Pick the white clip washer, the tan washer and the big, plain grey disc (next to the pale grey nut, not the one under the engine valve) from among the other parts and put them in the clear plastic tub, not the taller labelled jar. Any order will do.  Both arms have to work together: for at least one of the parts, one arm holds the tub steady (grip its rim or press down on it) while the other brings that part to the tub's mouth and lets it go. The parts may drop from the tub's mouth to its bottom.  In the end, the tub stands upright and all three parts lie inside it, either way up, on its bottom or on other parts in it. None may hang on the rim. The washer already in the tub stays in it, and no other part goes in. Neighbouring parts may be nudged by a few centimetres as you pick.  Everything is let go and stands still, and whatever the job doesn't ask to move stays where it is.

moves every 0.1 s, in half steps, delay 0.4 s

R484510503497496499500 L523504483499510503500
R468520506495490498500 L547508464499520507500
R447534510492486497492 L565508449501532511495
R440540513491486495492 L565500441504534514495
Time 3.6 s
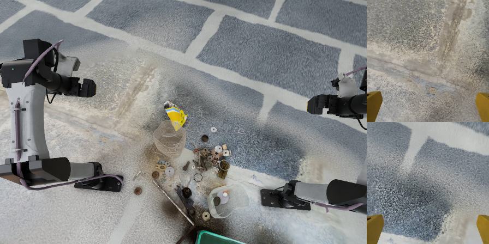C561 R629646342505588546599500489094 L405646364502588548600502493094

R452530507494492496500 L544496453505526511500
R452530507494494496495 L543504455503526512500
R447534510493492494495 L547512454502528513500
R453530509494494496500 L540510459502524510500
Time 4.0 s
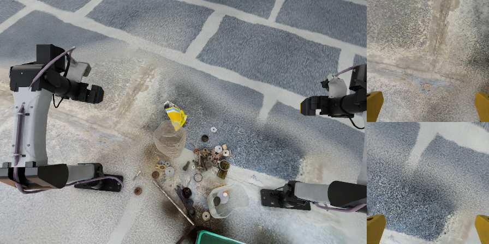C561 R622650343501590543600500498089 L414648360507589545598503479091

R454534511491494495495 L531506463504520509495
R448540516491492495495 L529506464504518509495
R453540513491492495500 L522504472503514507500
R451542512489492496495 L518504474504518509500
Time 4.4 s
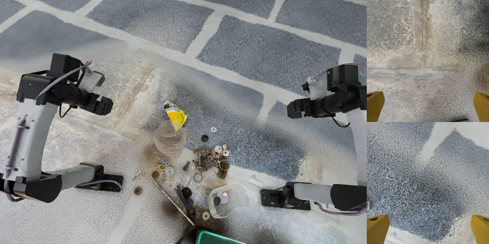C561 R612655344499592539600498507082 L424650352510589544592508462090

R446542512488490494495 L520506473503524512500
R453536513491490495500 L517504474502522510500
R451540512490490494494 L517504474503528512500
R445540515490486494494 L520506473503532512500
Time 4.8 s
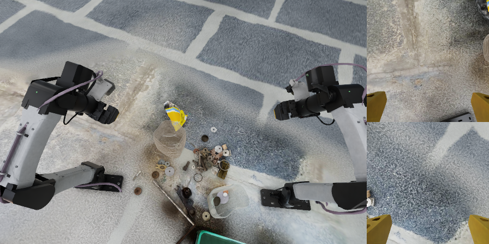C561 R603661346497594535599497515076 L430652347512590543586512450085

R451536512491488495500 L518506476502530510500
R449540513488488494494 L518506474503530512500
R441538515490486494494 L522508472504534514500
R448532516493488494500 L518506474503530512500
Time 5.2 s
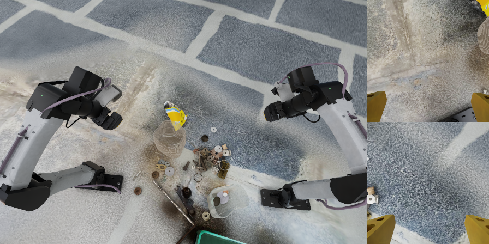C561 R594666348496596529597496525069 L434654343514590540577516439085

R446528521494488496494 L517508474503530512494
R439524525496486497494 L520510473503534512494
R443518525499488498500 L518508476502528510500
R440522524497488499500 L519508475502530510500
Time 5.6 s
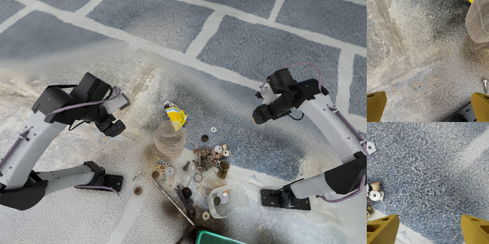C561 R586673349497598522594496534062 L439656340515591538566519427085

R435522526497488499500 L524512471503534512500
R440518524500488500500 L519512475502530510500
R437526521498488501500 L519512475503530512500
R433526523498488501500 L526514475503534512500
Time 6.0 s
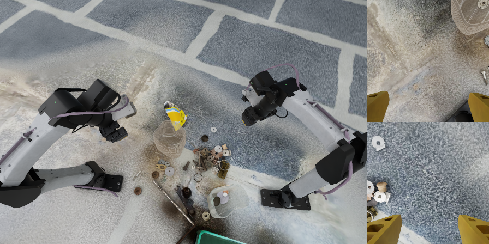C561 R576680350498599514590496544056 L444658335517592534550522416080

R438522523498490501500 L523514478502528510500
R435528522496488500500 L524516480502530513500
R432530524496488502500 L528516476503534512500
R440524517496488502500 L525514479502530510500
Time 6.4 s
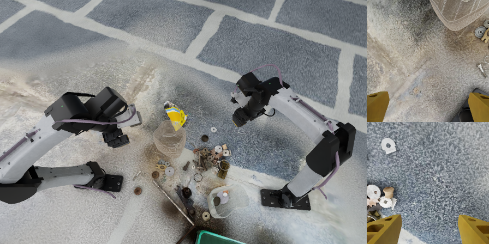C561 R567685352499599510586496551056 L448660330518593531533524409080

R436530515496488500500 L530518475502532510495
R429532518496486502500 L539522470503536512495
R431542517494484501500 L548530462502544514500
R441550510491482500500 L550532461502544514500
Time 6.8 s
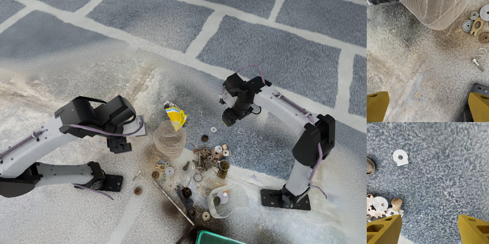C561 R558691355500600507582496557056 L453663325518595527514525404080

R457550507491484500500 L548532462502546514500
R468546506494484501500 L546530463502546514500
R477538507496486502500 L543530464502546514495
R479532508497488504500 L541530465501548515495
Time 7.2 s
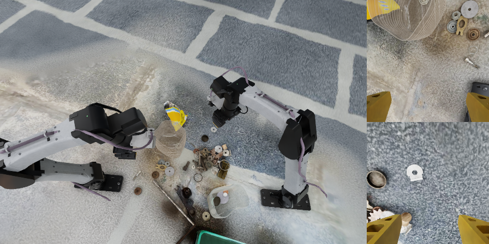C561 R549698358500600504578497562056 L460667319517596523492525403075

R484520503499490503500 L540530468501548515500
R486514502499492503500 L540530468500550513500
R488508499 L538526469499550512500
R488508499 L536524469497552512500
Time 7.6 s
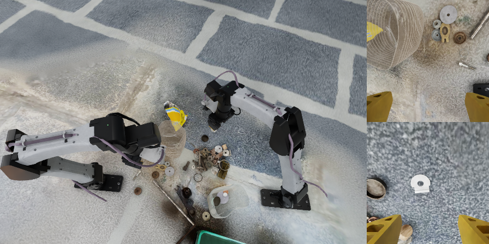C561 R546706358502600499575499567056 L467672313515597520470524408073

R490508498 L535524472497552512495
R488508499 L538522473497554512495
R490508498 L536518474496554511500
R490508498 L539514475495554509500
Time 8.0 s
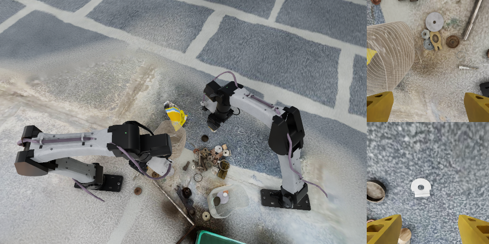C561 R545707359501600499573499569056 L473679308510598517444520420071

R490508498 L544518477494552507500
R490508498 L549524477494552505500
R490508498 L550544483492548506500
R492508497 L545552488494542505500
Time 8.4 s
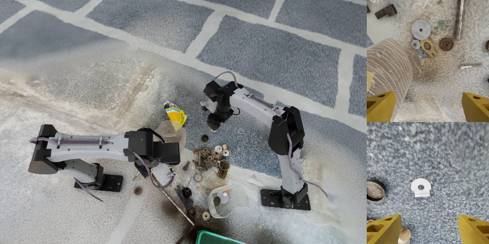C561 R545707359501600499572499569056 L477685305502599515424512436066

R493508499 L532542489494532505500
R493508499 L515542490494528507500
R493508499 L511542490494524505500
R496504500 L508544489494522507500
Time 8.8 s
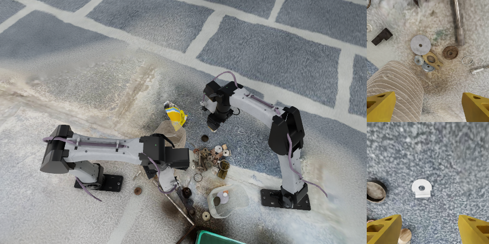C561 R545707359501600500572500569056 L483692303501599514410507456066

R496504500 L505540491494520507500
R496504500 L503528492494514505500
R496504500 L502522490495512504500
R496504500 L502522490495512503500
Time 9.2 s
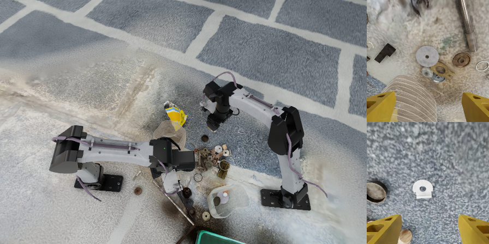C561 R544708358501600499572500569056 L487699303500599513405504468066

R496504500 L500524491495510504500
R496504500 L498524492494510505500
R496504500 L500524491495510504500
R496504500 L500520491495510503500
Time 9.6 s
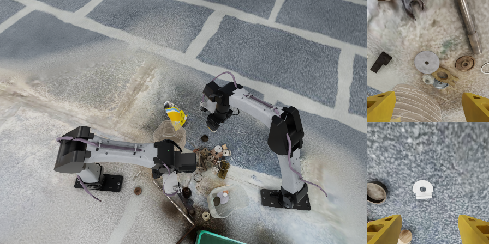C561 R544708358501600499572500570056 L487703303499599513403502474066

R496502500 L500514491495506503500
L500508491495504503500
L502508490495504503500
L502506490494504501500
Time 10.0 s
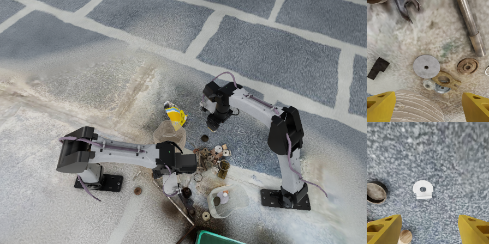C561 R544708358501600499572500570056 L487706302498599513402501478066

L503504492
L503504492
L503504492
L503504492
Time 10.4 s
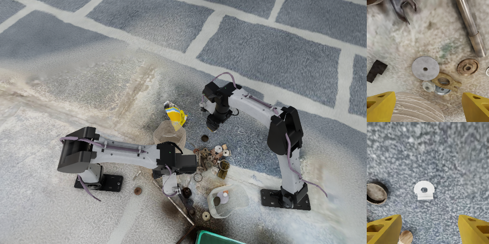C561 R544708358501600498572500570056 L487707302497599513402500479066

L503504492
L502504490
L501504493
L500504496
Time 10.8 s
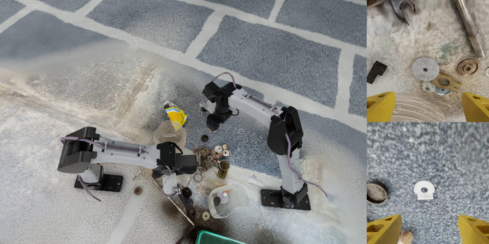C561 R544708358501600498572500570056 L487707302497599512402500480066

L500504496
L498504496
hold
hold
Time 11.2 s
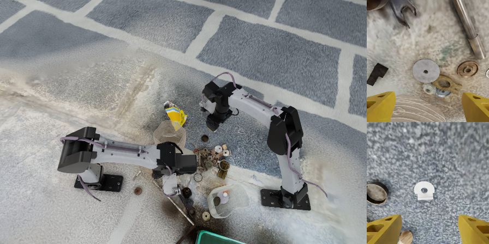C561 R544708358501600499572500570056 L487707302498599511402500481066

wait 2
R495520498500496500500 L500522509498484501500
R488542494500492500500 L500544520498470501500
R492554488496492497495 L496556524496462502495
R503564479492492493495 L490554527496460502495
R510562480492496493500 L493546519498470501500
R514558482493498494500 L495540509500482500500
R517548481493500494500 L494534505501488502500
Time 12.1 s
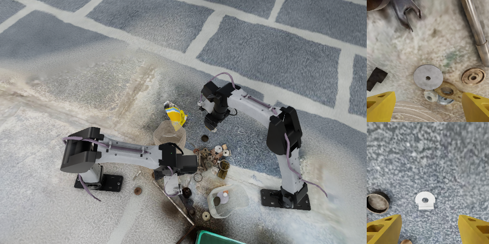C561 R541710360498600502570500571055 L488711302498600510403500476065

R520544477493500494500 L489530505499492503500
R519532480493500494500 L494518505500492500500
R517522481493500494500 L494510505500492500500
R515516484496500495495 L494510505499492503495
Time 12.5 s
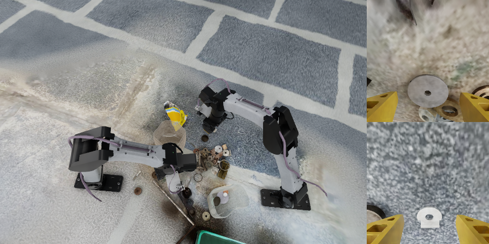C561 R540717360498600502568500573052 L488719305497600509406500465062

R515516484496500495495 L494510505499494503495
R515514484494500496492 L493510503499494503492
R515512484494500496492 L493510503499494503492
R516512486496500495492 L494510505499494503492
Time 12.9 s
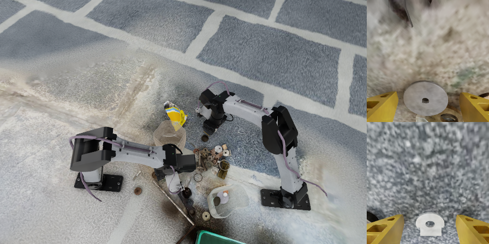C561 R540720359499600501568500573052 L487721305497600509407500464061

R516512486496500495492 L494510505499494503492
R516512486496500495492 L494510505501494502492
R516512486496500495492 L494510505501494502492
R516512486496500495492 L492510506501494502492
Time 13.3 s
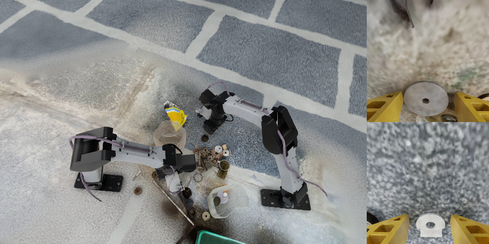C561 R540721359499600501568500573040 L487721305497600508407500464050

R516512486496502495492 L492510506501494502495
R516512486496502495492 L492510506501494502495
R516512486495502494495 L492510506501494502506
R516512486495502494506 L492510506501494502500
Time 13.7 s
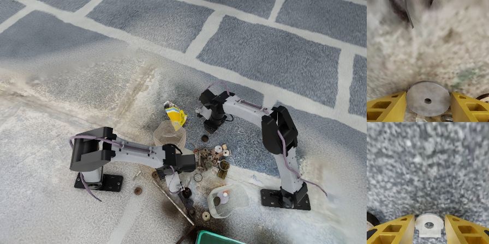C561 R540721359499600501568500574029 L487721305497600508407500464043

R516494486495502494500 L495482503501494502500
R516474486495502494500 L495456498501494502500
R510452489496502495500 L500416491498482501500
R500432500 L522380485498472490500
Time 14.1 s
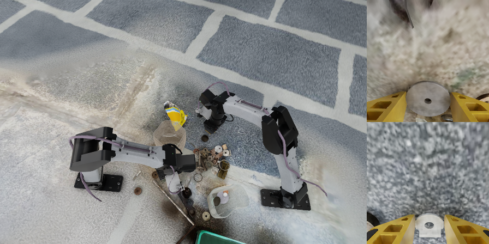C561 R540721359498600501568500574028 L487721305497600508407500464042

R484410512515498513500 L542354482498458477500
R478398515523496525500 L543346478496450473500
R477386507527494529500 L534362488495448476500
R479382499528492531500 L531376501495448476500
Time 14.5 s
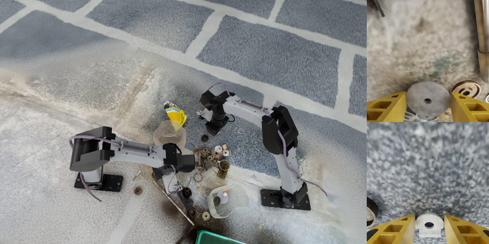C561 R543720355503600495568501574028 L483717304487599507409491460042

R480394492525492530500 L526392517495446476500
R482404486523490529500 L521398530494444474500
R484408485522490527500 L518400547493442472500
R484408485522490527500 L515400555493442472500
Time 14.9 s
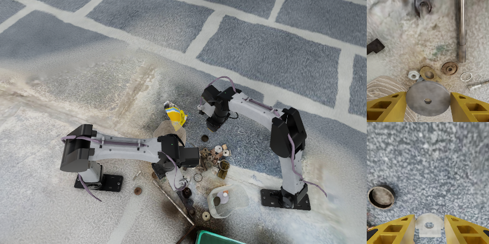C561 R541710357496600502567501575028 L486699302491600504417494445042

R484412485520492528500 L513406560493444472500
R487418486519492526500 L511412561493444472500
R490430485515494522500 L509426560493446472500
R493438486513494518500 L508436558493446472500
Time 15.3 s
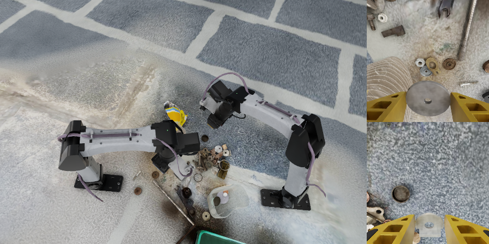C561 R538697356481597515563501577028 L488687305497600499433497426042

R495454489509496514500 L505450557494446474500
R498466490506496508500 L508460558495446471500
R500474491505498506500 L507478561499446470500
R501476493504498505500 L498496556499446474500
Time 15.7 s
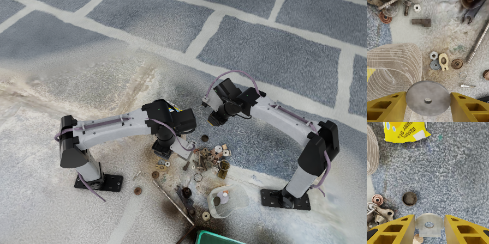C561 R535686355468592524560500580028 L489678317507600495459499409042

R501474493504500505500 L489500534497460484500
R502472495504500505500 L488506526498466487500
R502472495504500505500 L493506523500472487500
R502472495504500505500 L491506524500472487500
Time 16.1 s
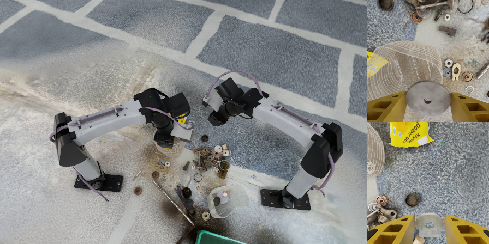C561 R535685355465590525559501581028 L491677328521598497483501401042

R502472495505500506500 L491502522500474487500
R502472495505500506500 L492492515501480488500
R502476495504500505500 L493488512502482490500
R501482497 L495486513502484490500
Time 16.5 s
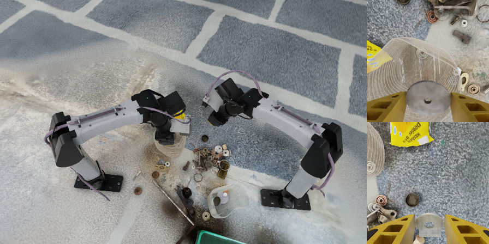C561 R535685355465590525559501581028 L491682332525597500497500400042

R501484497 L493488514502484490500
R501484497 L493488514502484490500
R501484497 L495488513502486490500
R501484497 L495486513504486489500
